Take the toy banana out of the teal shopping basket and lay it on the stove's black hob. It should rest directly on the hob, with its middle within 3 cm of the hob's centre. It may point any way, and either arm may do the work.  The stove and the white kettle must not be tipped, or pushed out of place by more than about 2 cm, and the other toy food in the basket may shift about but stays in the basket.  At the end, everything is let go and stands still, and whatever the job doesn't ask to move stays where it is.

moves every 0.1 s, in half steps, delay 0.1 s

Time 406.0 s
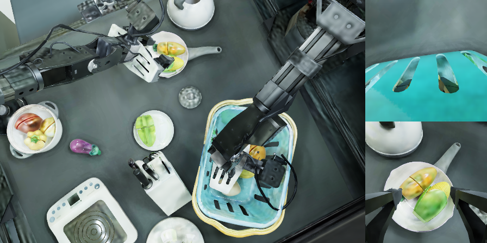C580 R490672322560570539435514575061 L533686254520597487539504592033

L504502500501500498483
L502502501500498500485
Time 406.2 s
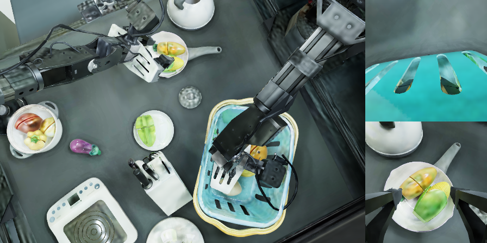C580 R490672322560570539435514575061 L533686254520597487539504592030

L502502501500498500487
L502502501500498500487
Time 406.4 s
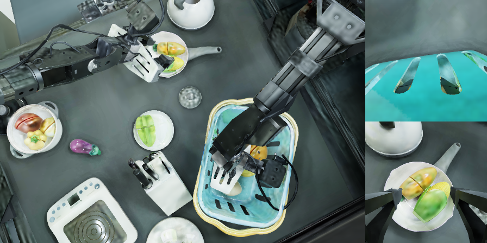C580 R490672322560570539435514575061 L533686254520597487539504592028

L502502501500500500488
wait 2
L496484503
L494468504
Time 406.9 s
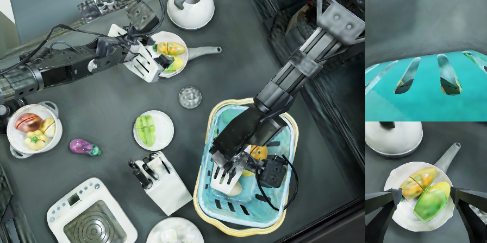C580 R490672322560570539435514575061 L533686254521597487539504592028

L490446506
L481422502
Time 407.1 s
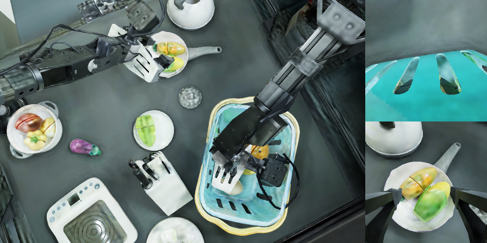C580 R490672322560570539435514575061 L535685255523597490538501592027

L477390497495502506490
L475370496495504506490
